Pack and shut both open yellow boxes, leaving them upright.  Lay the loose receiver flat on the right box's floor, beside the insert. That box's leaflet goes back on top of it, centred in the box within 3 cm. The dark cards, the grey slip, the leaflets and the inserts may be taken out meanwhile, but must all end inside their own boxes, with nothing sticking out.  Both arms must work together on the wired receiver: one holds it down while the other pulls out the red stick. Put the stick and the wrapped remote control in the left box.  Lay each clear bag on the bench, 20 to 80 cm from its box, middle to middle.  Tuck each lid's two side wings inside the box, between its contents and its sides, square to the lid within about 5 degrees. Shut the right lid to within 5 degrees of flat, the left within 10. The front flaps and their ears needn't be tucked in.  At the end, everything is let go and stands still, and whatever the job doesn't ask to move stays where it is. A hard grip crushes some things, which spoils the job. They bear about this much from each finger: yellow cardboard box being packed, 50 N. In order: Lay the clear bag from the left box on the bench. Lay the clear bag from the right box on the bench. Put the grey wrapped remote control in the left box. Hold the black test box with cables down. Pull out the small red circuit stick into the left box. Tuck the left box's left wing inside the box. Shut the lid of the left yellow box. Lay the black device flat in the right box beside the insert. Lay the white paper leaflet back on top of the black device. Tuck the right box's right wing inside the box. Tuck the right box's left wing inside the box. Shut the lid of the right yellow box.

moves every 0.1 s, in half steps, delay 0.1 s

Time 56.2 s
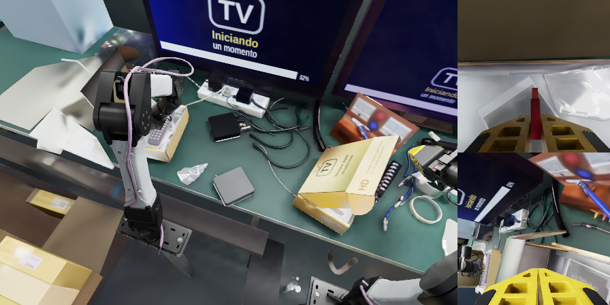C556 R615632341464537586558581490000 L426674400435575514523502597006

R501528504506508498500
R502526506505506496500
R503524508505506496500
R504522507504506494500
R504522505504506494500
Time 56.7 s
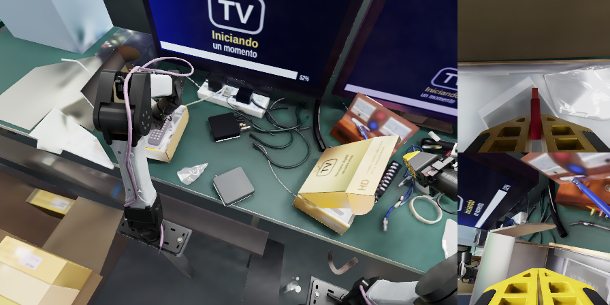C556 R614637340467535588554583487000 L426674400435575514523502597006

R502520506504504494500
R500520506503502495500
R500514506503502495500
R500512506504500492500
R500510506504500492500
